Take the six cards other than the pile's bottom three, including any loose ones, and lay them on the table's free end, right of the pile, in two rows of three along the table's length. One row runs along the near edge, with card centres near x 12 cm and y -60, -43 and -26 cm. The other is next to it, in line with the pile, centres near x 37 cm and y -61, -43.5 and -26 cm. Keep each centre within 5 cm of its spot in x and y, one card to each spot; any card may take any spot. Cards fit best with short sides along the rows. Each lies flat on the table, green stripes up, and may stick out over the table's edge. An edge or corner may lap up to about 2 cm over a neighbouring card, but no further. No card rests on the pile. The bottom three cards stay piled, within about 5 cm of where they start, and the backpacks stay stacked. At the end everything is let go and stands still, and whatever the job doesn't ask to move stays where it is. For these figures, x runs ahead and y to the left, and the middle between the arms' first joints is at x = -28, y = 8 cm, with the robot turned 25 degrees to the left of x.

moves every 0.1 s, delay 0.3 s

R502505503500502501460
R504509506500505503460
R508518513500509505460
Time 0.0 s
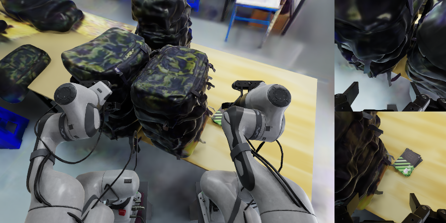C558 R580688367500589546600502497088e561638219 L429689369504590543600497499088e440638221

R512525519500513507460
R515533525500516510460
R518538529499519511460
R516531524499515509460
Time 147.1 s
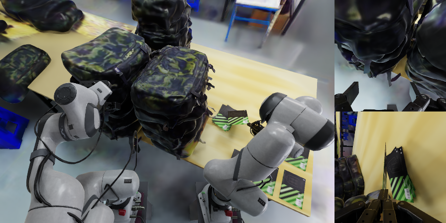C558 R638775390471558576520582446003e603633319 L429689369504590543600497499088e440638221

R536500476500505501497
R531501480500504501497
R532500479501505500497
R534501479501505500497
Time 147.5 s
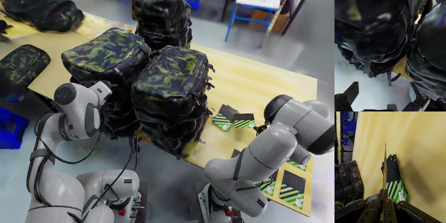C558 R647775383475558578518582445003e606633317 L429689369504590543600497499088e440638221

R537501476500505500497
R531501480500504501497
R533500479501504501497
R535500478501504501497
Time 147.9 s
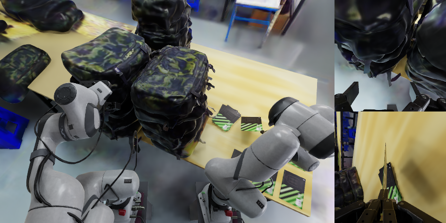C558 R657775376480558579515582444003e610634314 L429689369504590543600497499088e440638221

R539501475501505501497
R532501480500504500497
R533501479500504500497
R534501479500505500497
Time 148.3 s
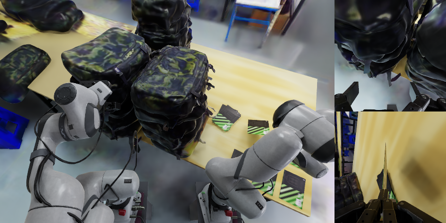C558 R666774368483558580512582444003e613635312 L429689369504590543600497499088e440638221

R539501476501505501497
R533501480501504501497
R533506478501504501497
R534511477501505500497
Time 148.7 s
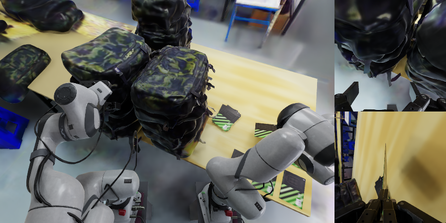C558 R676774361488558581509581443003e616637310 L429689369504590543600497499088e440638221

R529512482500504500497
R524523485
R519534489
R514529495
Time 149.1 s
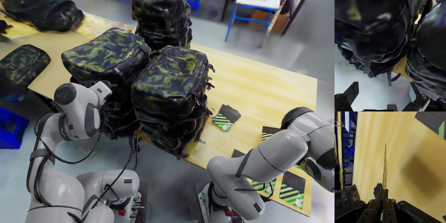C558 R685775354492558581506582443003e620640308 L429689369504590543600497499088e440638221

R511535495
R511539494
R511530496503501498497
R511537493502501498497
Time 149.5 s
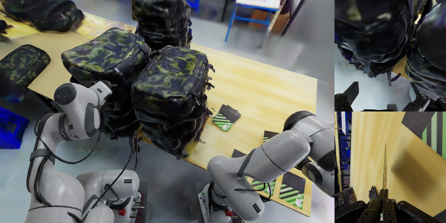C558 R688783349492559580503581441003e625646308 L429689369504590543600497499088e440638221

R510542491501501497497
R509538494500501497496
R509539496500501497496
R509537498500501497496
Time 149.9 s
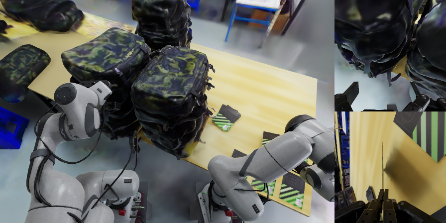C558 R689790346491557582503582443004e630652308 L429689369504590543600497499088e440638221

R509535499500501497495
R508529501500501497495
R508526501500501497495
R508523501500501497494
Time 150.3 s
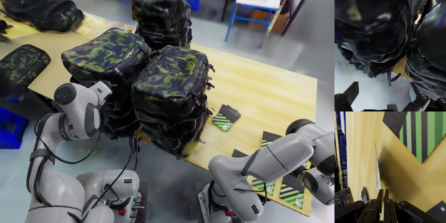C558 R689798343491557582502582443006e633659307 L429689369504590543600497499088e440638221

R508521501500501497494
R508521501500501497494
R508520501500501496494
R508520501500501496493
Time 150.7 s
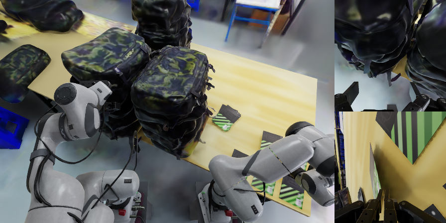C558 R689803343491557582502582443007e635663307 L429689369504590543600497499088e440638221

R508520501500501497493
R508517502500501497493
R508514502500501497493
R508512503500501497493
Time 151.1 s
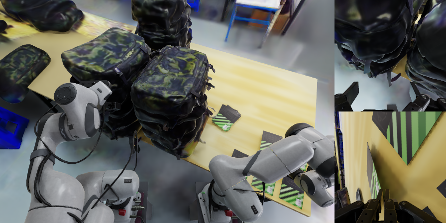C558 R689806342491557582503582443007e636666307 L429689369504590543600497499088e440638221

R507510503500501497493
R507509503500501497493
R507509503500501497493
R507509502499501497493
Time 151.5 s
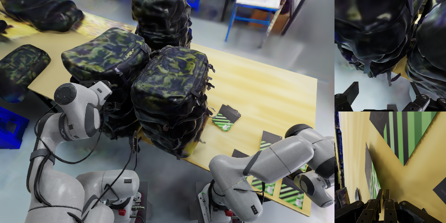C558 R690808342491557582503582443007e637667307 L429689369504590543600497499088e440638221

R506508500
R505505499
R504503498
R503500498
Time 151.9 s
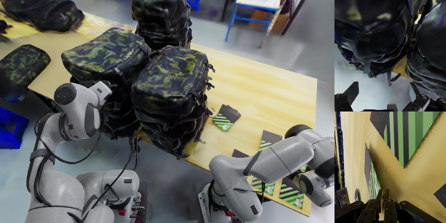C558 R690809343491556582504583444007e638669307 L429689369504590543600497499088e440638221

R502499498
R501499498
R500498498
R500498499
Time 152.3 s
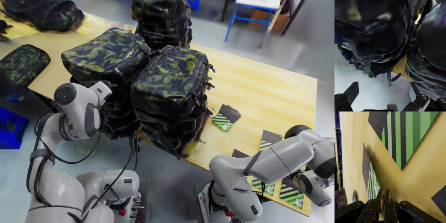C558 R691810343492557582505582443008e638669307 L429689369504590543600497499088e440638221

R500498499
R499498499
R499498499
R499498499
R499498500
R499496497500501500532
R499494495500501500532
R499492494501500500531
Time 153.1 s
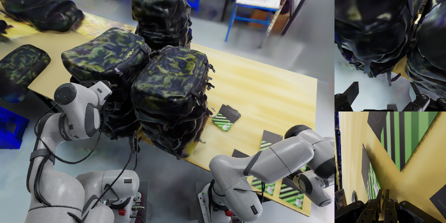C558 R692811343493558581505582443008e638669307 L429689369504590543600497499088e440638221

R497487495502500501522
R496485491503499501513
R495484487503499501505
R494482485503498501500
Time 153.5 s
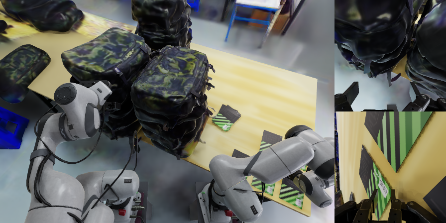C558 R693811341494559580505581441031e638669306 L429689369504590543600497499088e440638221

R492479485503497501500
R490469488504497502500
R488460492505496502500
R482452500505496502500
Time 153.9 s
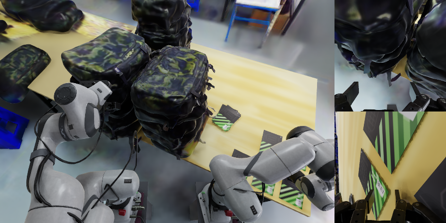C558 R695810336497560580504580440040e638668305 L429689369504590543600497499088e440638221

R476447506505497502500
R464455518505498503500
R453465527504499503500
R450476530503499503500
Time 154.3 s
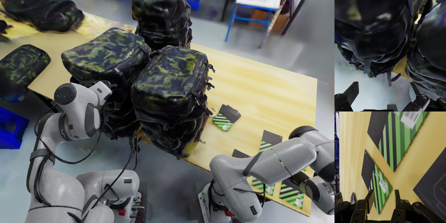C558 R695804332497561580505580440040e637663303 L429689369504590543600497499088e440638221

R449485533503500502500
R451490534503501501500
R452492535503502500500
R463491527
